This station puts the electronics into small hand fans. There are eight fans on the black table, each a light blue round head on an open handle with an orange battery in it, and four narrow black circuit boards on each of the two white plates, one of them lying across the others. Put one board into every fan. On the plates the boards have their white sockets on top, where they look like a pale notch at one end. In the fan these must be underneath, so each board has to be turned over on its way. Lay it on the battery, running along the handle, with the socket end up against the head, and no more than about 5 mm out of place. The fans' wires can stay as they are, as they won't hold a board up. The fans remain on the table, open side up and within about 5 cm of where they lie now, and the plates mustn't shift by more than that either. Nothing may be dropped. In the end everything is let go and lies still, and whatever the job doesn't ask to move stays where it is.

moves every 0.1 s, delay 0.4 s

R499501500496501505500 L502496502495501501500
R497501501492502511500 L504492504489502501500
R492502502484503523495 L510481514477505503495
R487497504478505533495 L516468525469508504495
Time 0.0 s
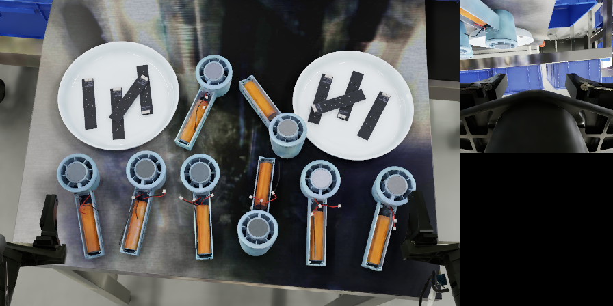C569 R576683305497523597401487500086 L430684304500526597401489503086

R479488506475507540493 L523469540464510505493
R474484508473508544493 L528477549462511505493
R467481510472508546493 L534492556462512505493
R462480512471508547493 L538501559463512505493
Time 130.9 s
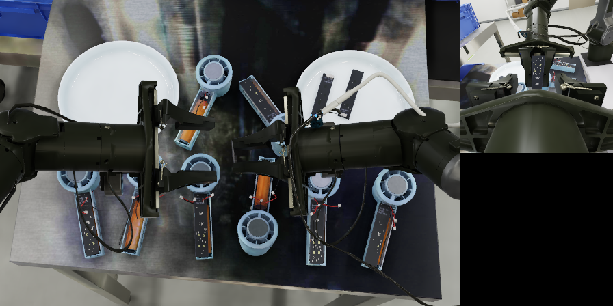C569 R502676314406533501495482598019 L496664314594534508502519402054

L502486500501499494500
L502486500501499494500
L505488501500500494500
L508490501500500494500
L514491501499501494500
L518491501500501493500
L518490502500500493500
L516490503501500494500
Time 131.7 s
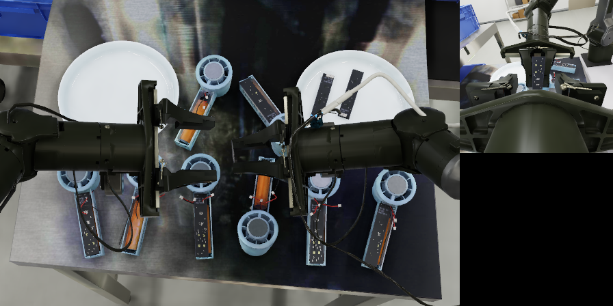C569 R502676314406533501495482598019 L496664314594533508502518402054

L512488503501499494495
L508488502501499495495
L506487502501499495493
L504487501501499495493
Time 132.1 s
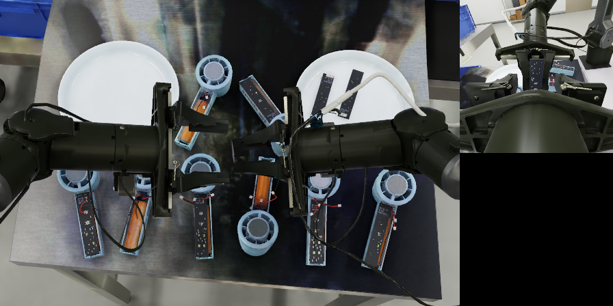C569 R502676314406533501495482598019 L501666314595532506500517401054

L504486501501499494493
L504486501501499494493
L504486501501499495493
L504487501501499495493
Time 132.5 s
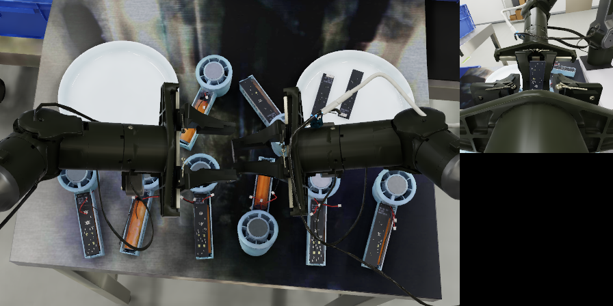C569 R502676314406533501495482598019 L503666314595532506500517401046

L503487501501499495493
L503487500501500495493
L503486500500500495493
L503486500500500495493
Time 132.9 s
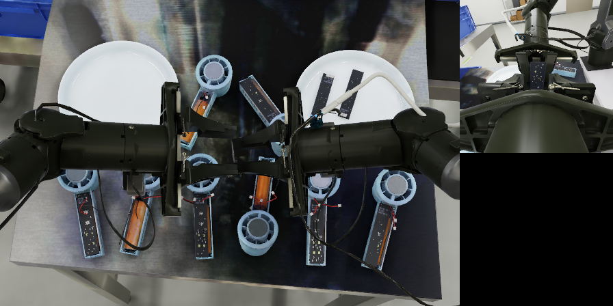C569 R502676314406533501495482598019 L503666315595532506501517402035

L503486500501500495493
L503486500501500495493
L503486500500499495493
L502486501500499495493
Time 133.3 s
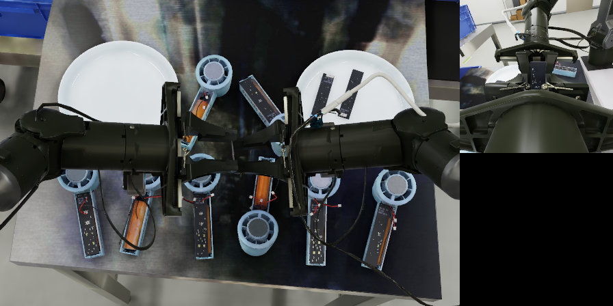C569 R502676314406533501495482598019 L503666315595532506501517402026

L502486501501499495495
L502486501500499495495
L502487501500499495507
L502486501500499495500
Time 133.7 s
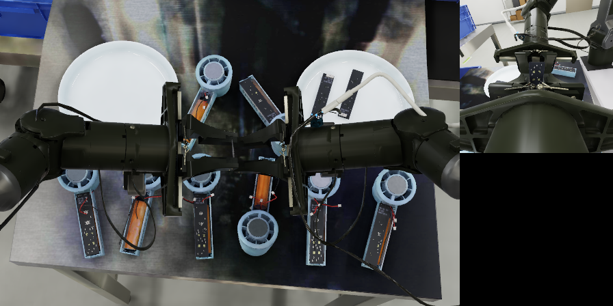C569 R502676314405533502496482598019 L503666315595532506501517402019

L502486501501499495500
L502486501501499495500
L502486500500499495500
L502486501500499495500
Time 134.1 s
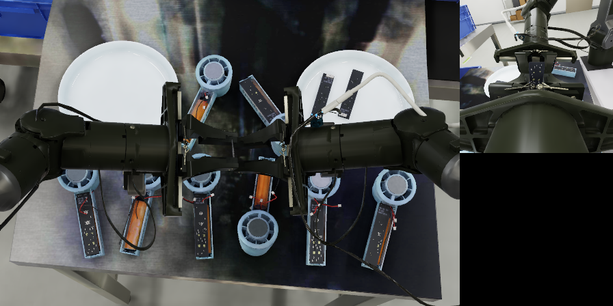C569 R502676314405533502496482598019 L503666315595532506501517402019

L503486501500499495500
L502486501500499495500
L502486501500499495500
L502486501500499495500
L502486501500499495500
L503486501500499495500
L502487500500499495500
L502488500500500495500
L502488500501500495500
R500500500500500500517 L502488500501500495500
R500500500500500500517 L502488500501500495500
R500500500500500500510 L502489500501500496500
L502491498501500497500
R501499502 L501493498
R501499502 L501494498
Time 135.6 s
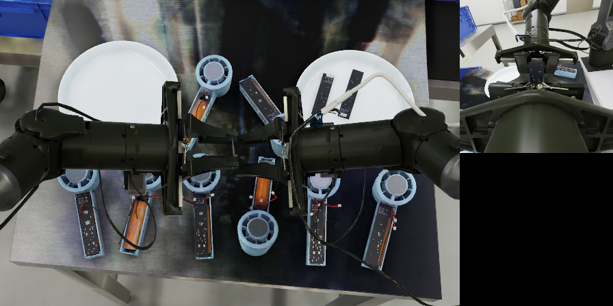C569 R502676314405533501495482598030 L503665315595531507502517401019

R501499502 L501494498
R501499502 L501494498
R501499502 L500494497
R502498502 L500494497
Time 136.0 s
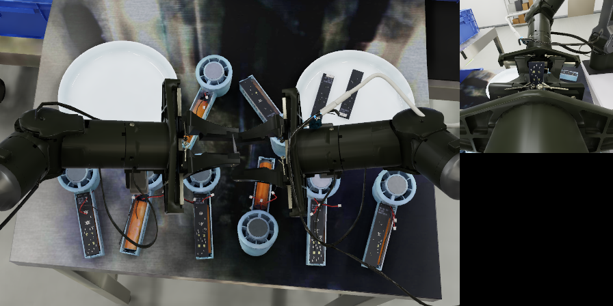C569 R502676314406533501495482598035 L504664315595529507502517401019

R506498503502499498500 L497493496503502500500
R509498504504498496500 L494493494505504501500
R516506512510494488500 L491501496512506508500
R521513519515491481500 L488509499519508515500
R528521532524487471500 L488521505528512524500
R534529542530485464500 L489529512535515530500
R541527548534482461495 L485533522540516533500
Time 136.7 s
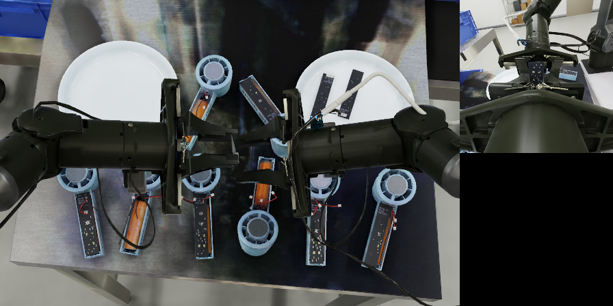C569 R504677313407536499491480598035 L503664315595530506500520402019

R546523551536480460495 L482535529542517535500
R549519557536481459500 L476535538543517536500
R551516562535481458500 L473533545544517537500
R547523568532482459500 L471528552544519537500
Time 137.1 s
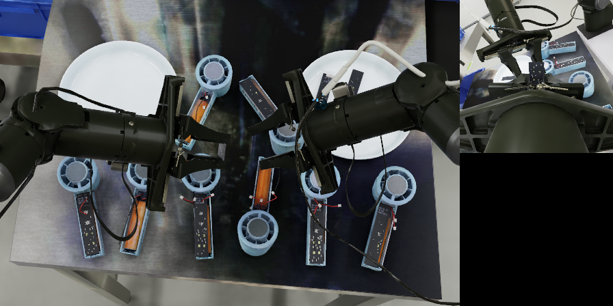C569 R511681320419559494468465588035 L500668315588547504483541410019

R542530572529483459500 L470522556545520537500
R533532570525484463500 L475516554544524536500
R527529568523484467500 L481511550542528536500
R517517557520488477500 L490510540537533535500
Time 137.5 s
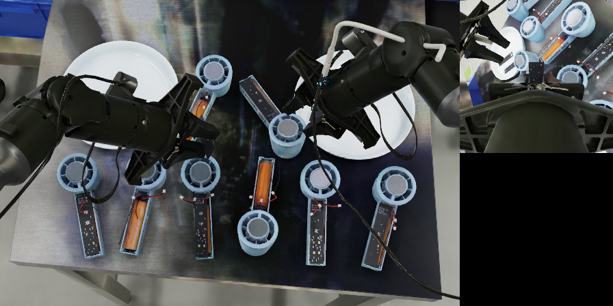C569 R529689336458591503426464558031 L494680324564575513441560446019

R511506547518491485500 L496510531533537535500
R505495536516494493500 L500510521527537532500
R502488530515496497500 L503509515523535529500
R501485527515497499500 L504503513519527521500
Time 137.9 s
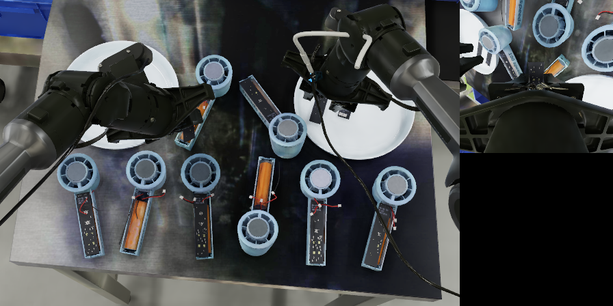C569 R539703350495599510407492536031 L487690335539588527411543488019

R501485526514498499500 L504498513516521515500
R501485526514498499500 L504492516514514507500
R501485525514498500500 L504488517513510503500
R501485525514498500500 L504487517512507501500
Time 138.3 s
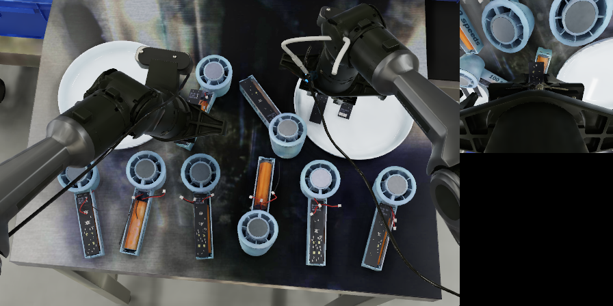C569 R541707354503599512405499531031 L486698335519593530405510529019

R500486524514498500500 L505486517512506500500
R501486524514498500500 L505487517512506500500
R501485524513498499500 L504487517511505499500
R501486523513498499500 L504487517511505499500
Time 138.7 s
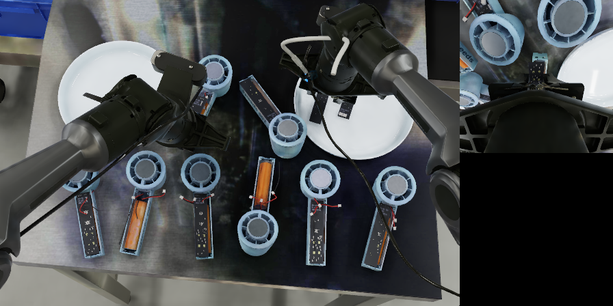C569 R541707354504599513405499531031 L486700334514594530408501539019

R501486523513498499500 L505487517511505499500
R502486523513498499500 L504487517512505499500
R502486523513498500500 L504487517512505499500
R502486523513498500500 L504487517511505499500
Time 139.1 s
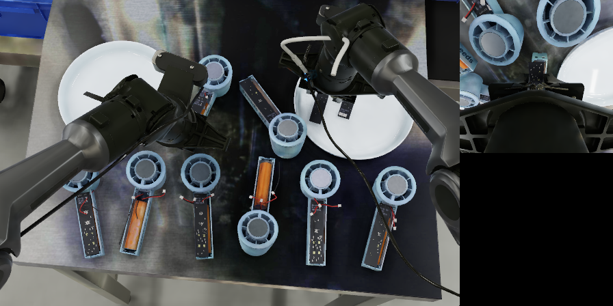C569 R541707355503599514405499531031 L486700334514594530408501539019

R502486523513498499500 L504487517511505499500
R502486523513498499500 L504487517511505499500
R502486523513498500500 L504487517512505499500
R502486523513498500500 L504487517512506499500
R502486523513498500500 L504487517512505499500
R502486523513498499500 L505487517511505499500
R502486523513498499500 L505487517511505499500
R502486523513498500500 L504487517511505499500
R502486523513498500500 L504487517512505499500
R501486523513498500500 L504487517512505499500
R502486523513498500500 L504487517512505499500
R502486523513498500500 L504487517511505499500
R502486523513498500500 L504487517511505499500
R502486523513498500500 L504487517512505499500
R502490523513498499500 L505490519513505499490
R503496521512498499500 L506493521513505498490
R502503519511498499500 L508497525515506498490
R501508518510498500500 L510500529517507498490
R500509517509498500500 L510497531517506498490
R500510515507498501500 L511493531516506497490
R499508513506499501500 L510490527515506497490
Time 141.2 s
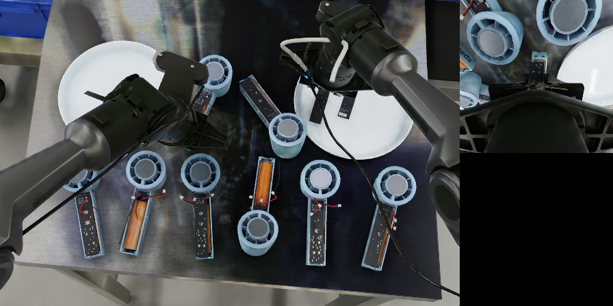C569 R542707358505598519405499530031 L486701335514594531408500539019

R499505512506499501500 L510487525514506497490
R499501511506499500500 L510486523513506497490
R499499511506499500500 L509485521513506497490
R499498511506499500469 L508485521513506497514
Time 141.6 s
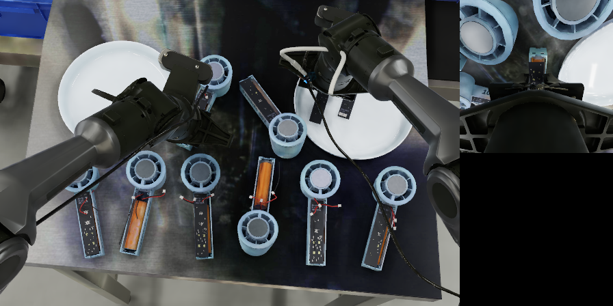C569 R542711359504597522404498529031 L487705339514593535408498540019

R499498511506499501469 L508485520513506497512
R500498511506499501484 L508485520513506497507
R500498511506499501500 L508485519513506498500
R499498511506498501500 L507479517513506498500
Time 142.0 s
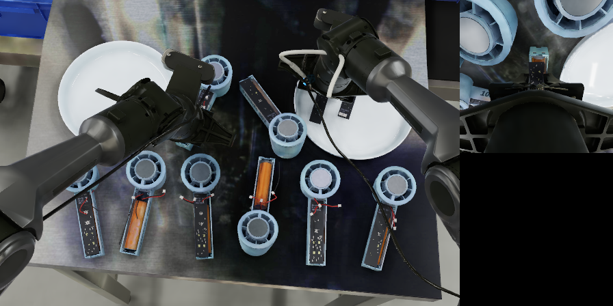C569 R542712359505597522404498529023 L488706340514592535409498540020

R498498511506498501500 L506473516513506497500
R498498511506498501500 L506466513513506497500
R499498511506498501500 L505460511513506497500
R498498511506498501500 L505462511513506497500
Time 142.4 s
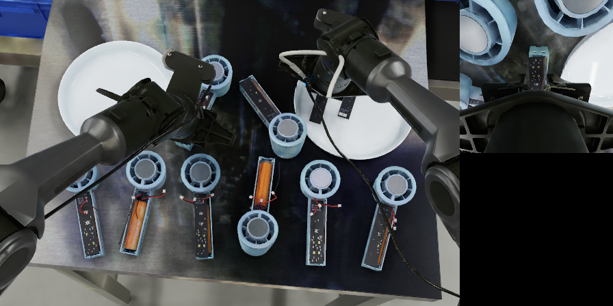C569 R542713359505597522404498529000 L488707340514592536409498540030

R498498511506498500500 L505466512513506497500
R498498511506498500500 L506472513512506498500
R499498511506498501500 L507476514512506498500
R500498511506499501500 L507478515512506498500
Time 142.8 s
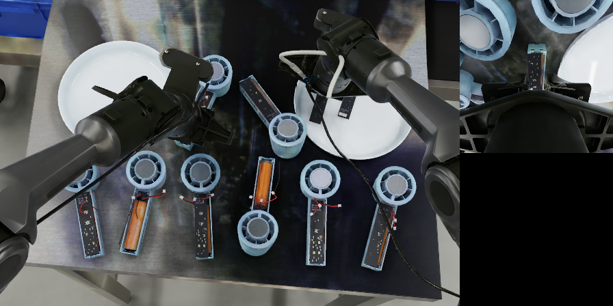C569 R542713359505597522404498529000 L487703340514592537409498540030

R499498511506499501500 L508478515513506497500
R498498511506498501500 L508478516513506497500
R498498511506498501500 L508478516513506497500
R499498511506498500500 L508479516513506497500
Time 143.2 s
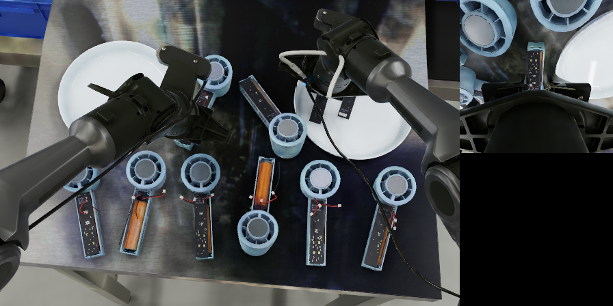C569 R542713359505597522404498529000 L486701339513592536409497540030

R499498511506498501500 L508479516513506497500
R498497511506498501500 L508479516512506497500
R498498511506498500500 L508479516513506497500
R499498511506498501500 L508479516513506497500
R499498511506498501500 L507479516513506497500
R499498511506498501500 L507479516513506497500
R498498511506498501500 L507479516513506497500
R498498511506498500500 L507479516513506497500
R498498511506498501500 L507479516513506497500
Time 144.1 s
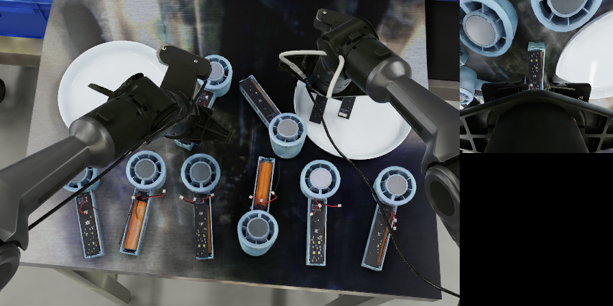C569 R542713359505597523404498529000 L487700339514592536409498541030

R499498511506498501500 L507479516513505497500
R499498511506499500500 L507479516513505497500
R498498511506498501500 L507483514511505498500
R499498511506498501500 L507485513510505498500
R499498511506498500500 L507486513510504498500
R498498511506498501500 L507486513510504498500
R499498511506498501500 L507486513510504498500
R499498511506498500500 L507486513510504498500
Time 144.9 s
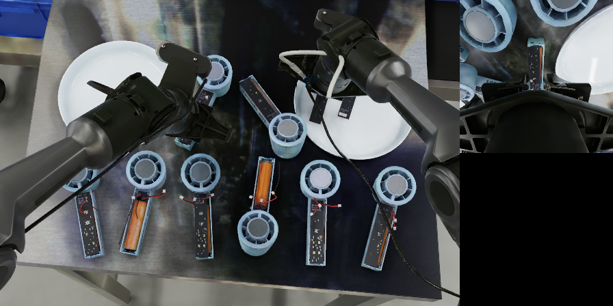C569 R542713359505597523404498529000 L487699340515591538409497541030

R498498511506498500500 L507486513510504497500
R499486516509497501506 L501486512506498495500
R501474521512496501500 L495487511503492492500
R500469517510497501500 L487485508497481485525
R499466513508498501500 L480484506492471480525
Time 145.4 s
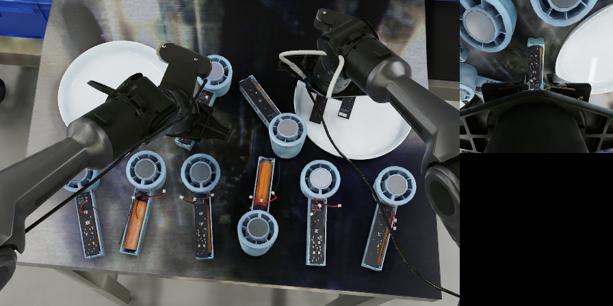C569 R542713359505597523404498529000 L487699340514591538409497541030

R499469509505499501500 L478481504488464475512
R499474505503499501500 L479480502486461473500
R498480505504499502531 L483477501484461471500
R497484507505499502531 L485476500484461470500
R497487510506499502518 L488474500483462468500
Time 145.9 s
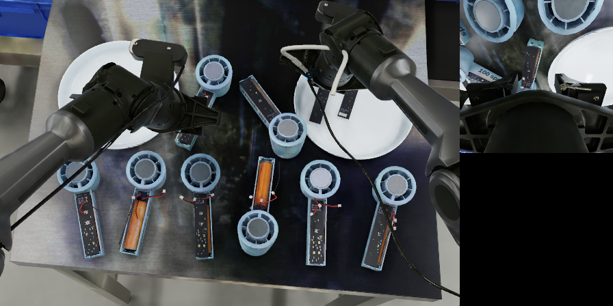C569 R542707360505597525404497528000 L482696339519593532403514517054

R497488511506499502500 L491473501482462467500
R497488511506499502500 L493471502481463466500
R497488511506499502500 L493469503481464465500
R497489511506499502500 L492465505481466463500
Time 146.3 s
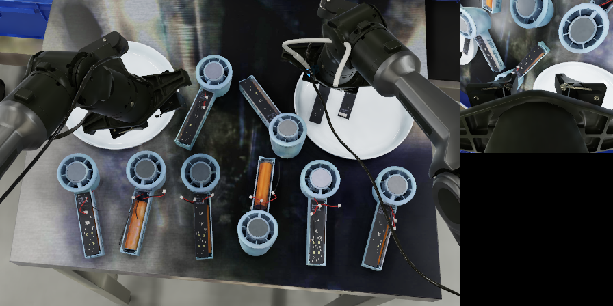C569 R542705359505597522404498528028 L477691338533592523412539474054

R497489511506499502500 L492462507482466461500
R498489511506499501500 L489459510483468459500
R498489511506499501500 L486457512483468458500
R498489511507499502500 L482458514486472461500
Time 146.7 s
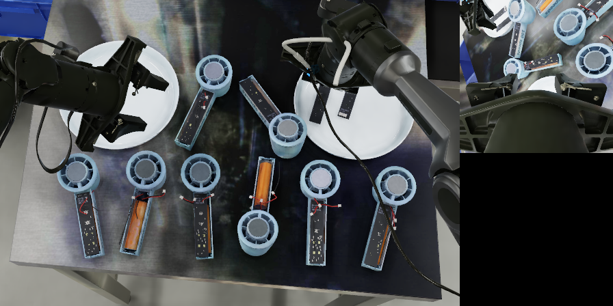C569 R542704359505597522404498528029 L474680338559578522456554428054

R498489511507499502500 L481460514489475463500
R498489511507499501500 L484469510493482472500
R498490511507499501500 L488477507495487479500
R498490512506499502500 L494486503497493487500
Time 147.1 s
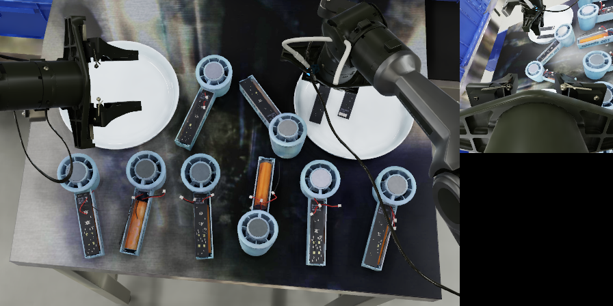C569 R542704359505597522404498528029 L470669341576557532502548412054

R498490512506499502500 L499492501498497492500
R498490511507499501500 L501495500499499494500
R498490511507499501500 L502496499499499495500
R498490511507499502500 L502496499499499495500
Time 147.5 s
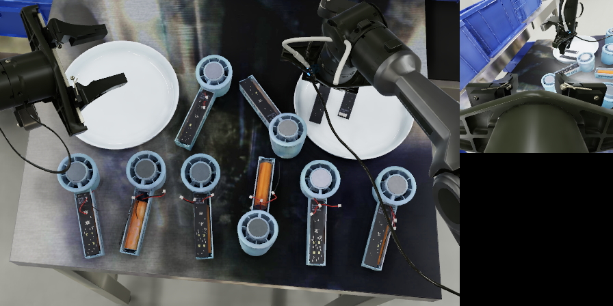C569 R542704359505597522404498528029 L463659346580536548537533413054

R499490512507499502500 L502496499499499495500
R499490512506499501500 L501496499499499496500
R498490511506499501500 L501496499499500496500
R498490511507499501500 L501496500499500496500
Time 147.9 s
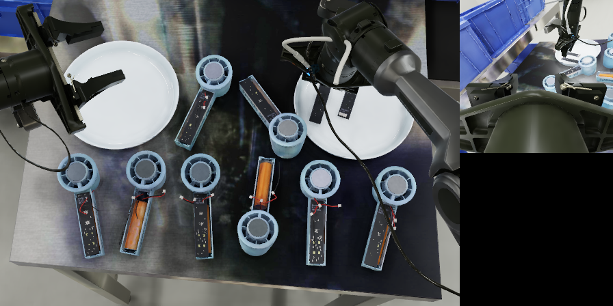C569 R542704359505597522404498528029 L463659346580534549538532414054

R498490511507499502500 L502497500499500496500
R498490512506499502500 L502497500499499496500
R498490512506499501500 L502497500499499496500
R498490511507499501500 L501497500499499496500
R498490511507499501500 L501497500499499496500
R498491511506499502500 L501497500499499496500
R499491511506499502500 L501497500499500496500
R499490511506499501500 L502497500499500496500
R498491511506499501500 L501497500499500496500
R498491511506499502500 L501498500499499496500
R498490511507499502500 L501497500499499496500
R498490511507499501500 L501498500499499497500
R498491511506499501500 L501498500499500497500
R498491511506499502500 L501498500499500497500
R499490511507499502500 L501498500499500497500
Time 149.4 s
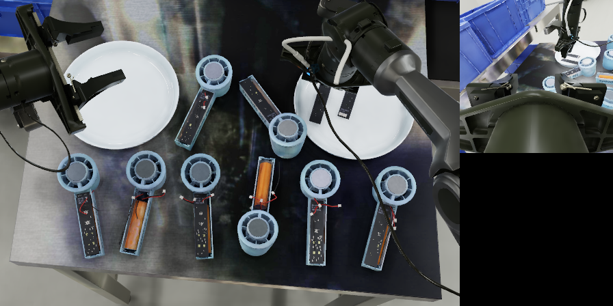C569 R542704359505597522404498528029 L463658346581533549539532414054

R498490511507499501500 L501498500499500497500
R497498508504500502500 L501498500499500497500
R497506505502501502500
R497514503501502502500
R497521501500503502500
R497521503501502503500
R497518506502502503500
